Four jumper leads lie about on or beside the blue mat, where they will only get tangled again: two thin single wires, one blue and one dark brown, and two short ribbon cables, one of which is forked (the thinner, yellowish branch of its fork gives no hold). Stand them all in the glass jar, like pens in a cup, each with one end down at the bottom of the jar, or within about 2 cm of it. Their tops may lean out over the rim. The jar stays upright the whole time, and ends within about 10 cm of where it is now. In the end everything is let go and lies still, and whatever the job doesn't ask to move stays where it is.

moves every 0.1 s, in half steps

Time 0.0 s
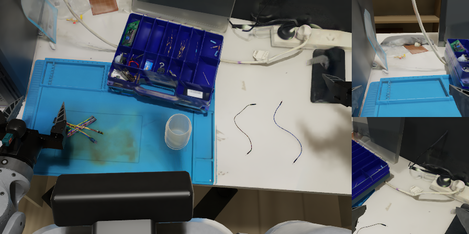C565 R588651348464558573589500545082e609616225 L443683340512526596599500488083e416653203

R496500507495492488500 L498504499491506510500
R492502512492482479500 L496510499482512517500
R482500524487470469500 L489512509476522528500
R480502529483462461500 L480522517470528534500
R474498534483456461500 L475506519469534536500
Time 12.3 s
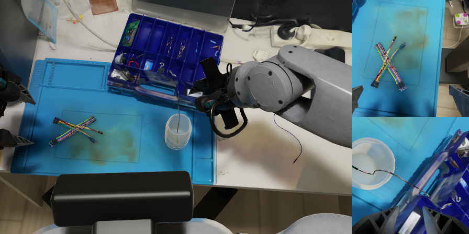C565 R520682344453584528459451577022e611611281 L441676324545589505511500401083e376604254

hold
hold
hold
hold
hold
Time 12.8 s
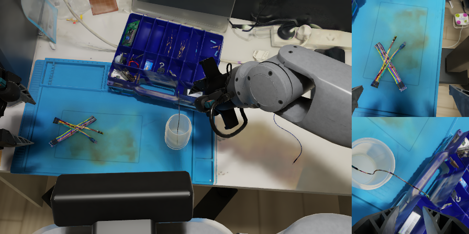C565 R520682344453584528459451577022e611611281 L441676324545589505511500401083e376604254

R505474497
R510448495
R538456519493488496500
R567480539483476488500
R589512556480478483500
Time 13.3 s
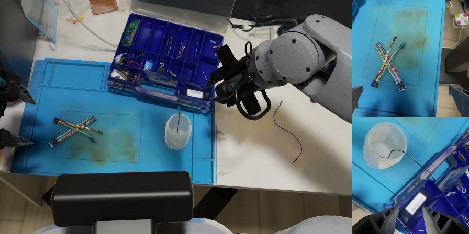C565 R530677346456589514447462575022e611609281 L441676324545589505511500401083e376604254

R590532552482476484500
R594548541482478484500
R595552533483480482500
R594558526485480482500
R593558524487480483500
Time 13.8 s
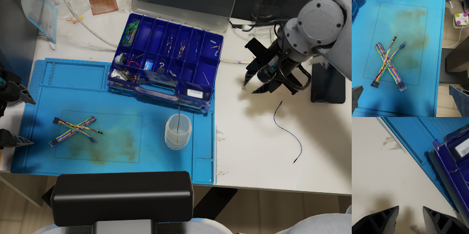C565 R555689355469595492427482566022e605610292 L441676324545589505511500401083e376604254

R595560518487482483500
R594560516487482481500
R578552513488486484500
R560540511491488489500e472500533
R540528507494492492500e479494525
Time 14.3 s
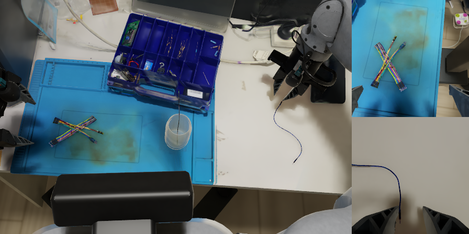C565 R576702357484596479417498556022e600612300 L441676324545589505511500401083e376604254

R527514509498496493500
R508504507
hold
hold
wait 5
R499512497
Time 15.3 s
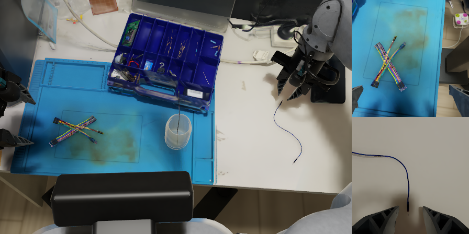C565 R578703358486597479416500555022e598612301 L441676324545589505511500401083e376604254

R498526493
R498534487
R499534485
R497526491
R499518496
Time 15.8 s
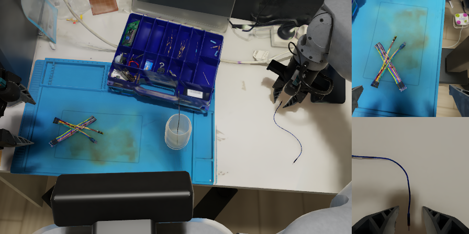C565 R578710356486597479416500555022e598615301 L441676324545589505511500401083e376604254

R501512498
R503510499
R501506498
R501506498
hold
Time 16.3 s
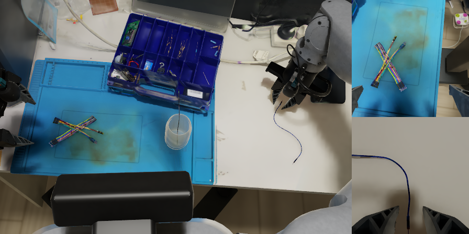C565 R578712356486597479416500555022e597615302 L441676324545589505511500401083e376604254

hold
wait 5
R502502501
R502502501500500500479
R501502498500500500479
R503502497498500499491
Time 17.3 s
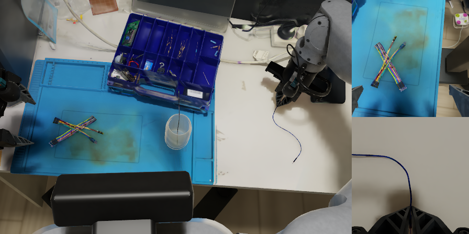C565 R578712357485597479416499555000e597616302 L441676324545589505511500401083e376604254

hold
hold
hold
R501482498
R501460498
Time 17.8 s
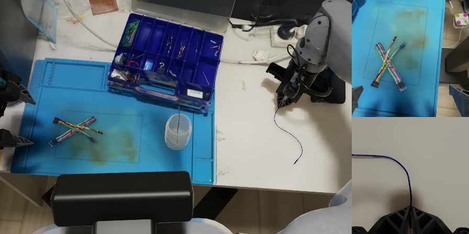C565 R578711355486596477416501555000e598615302 L441676324545589505511500401083e376604254

R491430508503500503500
R486414512505498504500
R458402520509492505500
R433398525512488508500
R418398526513484511500
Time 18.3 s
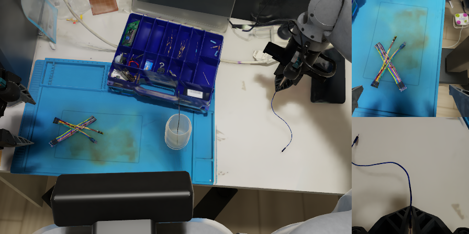C565 R569690357484597480413496549000e600607299 L441676324545589505511500401083e376604254

R419402522514484509500e489442507
R416404519513482506500e484436512
R416402519513480504500
R411404515513478504500
R409408508513478504500
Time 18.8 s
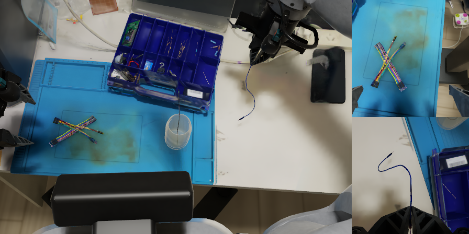C565 R548668360482597486407488534000e596595302 L441676324545589505511500401083e376604254

R405410503514478502500e466436514
R402414498513476500500e457426516
R402420491514474496500
R397428486514474494500
R391446473514472490500
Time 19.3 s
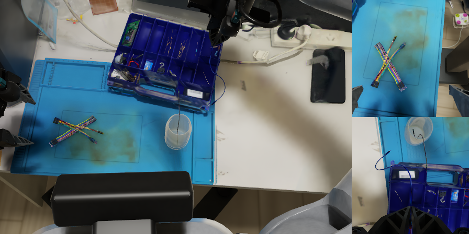C565 R524651357487599493402488514000e585582306 L441676324545589505511500401083e376604254

R387460466513470485500e417424515
R406480466511474485500e417426509
R431492473512480483500
R454500481508486488500
R465500485504490493500
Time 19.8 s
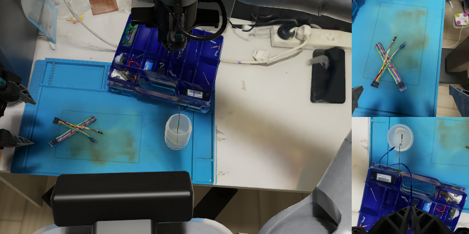C565 R506649351499600499400499496000e570571309 L441676324545589505511500401083e376604254

R482496492e473472491
R490494497e482476490
R499494502
R496494499
R496494499
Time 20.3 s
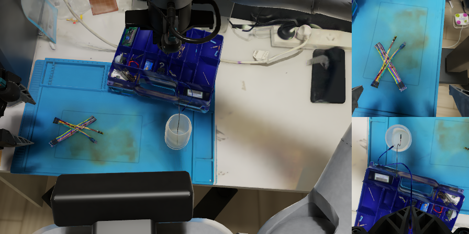C565 R505648350500600500400500495000e567568308 L441676324545589505511500401083e376604254

R496496499
R496498499
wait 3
R498506487
R498514474
R495532469
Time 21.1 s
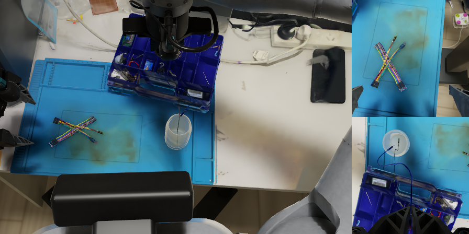C565 R504650347500600500400500495000e568568308 L441676324545589505511500401083e376604254

R492548466e494498500
R493562470e489506509
R495564482
R498568487
R503572490
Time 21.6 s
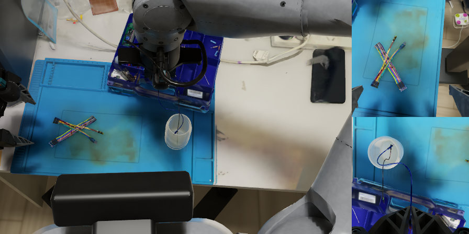C565 R502665342499600501400499495000e566570311 L441676324545589505511500401083e376604254

R506562494
R508552494
R506536496
R506526496
R503514499
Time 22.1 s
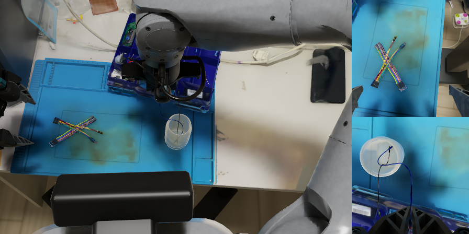C565 R503674341499600500400499494000e565574313 L441676324545589505511500401083e376604254

R503508499
hold
hold
hold
hold
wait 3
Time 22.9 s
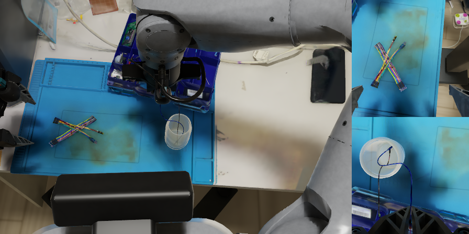C565 R503675341500600500400500495000e565575314 L441676324545589505511500401083e377602256

R500500500500500500522 L513516506503510509493
R500500500500500500522 L525534512507520519493
R500500500500500500515 L542558512507536530482
L554574515507544538485
R500476500 L560580515504550541479
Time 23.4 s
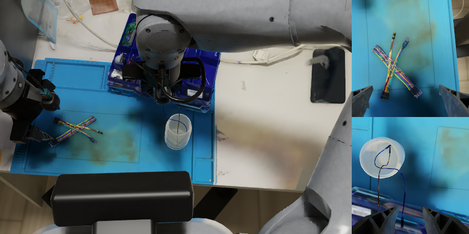C565 R503674341500600499400500495022e567574313 L450688329525597504485508401060e385589278

R500452500 L560580517502550540485
R525438514499500508508 L549568516502542532484
R551438525498500518508 L544554514500534525491
R580454532496504526516 L528538511498522518492
R593470536492504531512 L521526507498516512500
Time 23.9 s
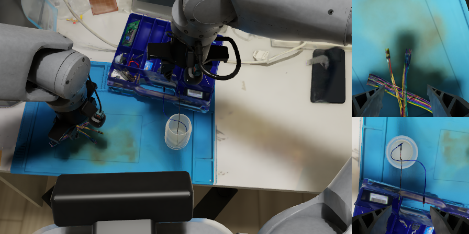C565 R514663344487599496401487493037e581574305 L460701332502600500455501411040e407586304

R600480536491506533518 L509512505500508506500
R599480538491506533512 L506504502
R584486531493506529513
R569488528495506523508e548546469
R547492517495504515507
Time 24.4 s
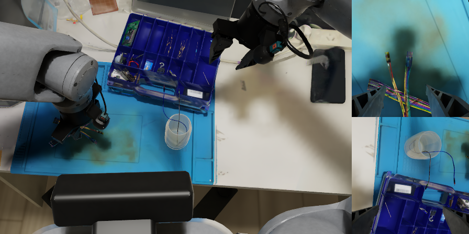C565 R534659352464593490407464496059e599586295 L461702333500600500453500412038e409587306

R533494515497504510500 Le510490503
R517496507 Le510490503
R504502501498502506500
R501504498e503502497
Re501492496
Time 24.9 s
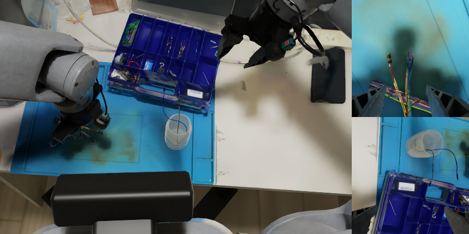C565 R537659353461591489408461498062e602594294 L461702333500600500453500412038e410586306

R501496503
R501496503
hold
hold
hold
L498512499500504500500
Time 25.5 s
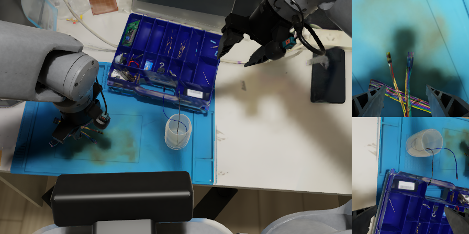C565 R537658353461591489408461498062e602594294 L461703333500600500453500412038e411586306

L497526501500508500500
L496534499498510499500
L497534497498510499500
L499526497
L499520497e518502510
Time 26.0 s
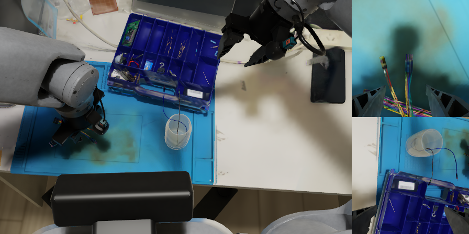C565 R537658353461591489408461498062e602594294 L461709333501600500447500415038e412589308

L499514497e517496507
L496508499
L500504500
L500504500
L501504498500500500462
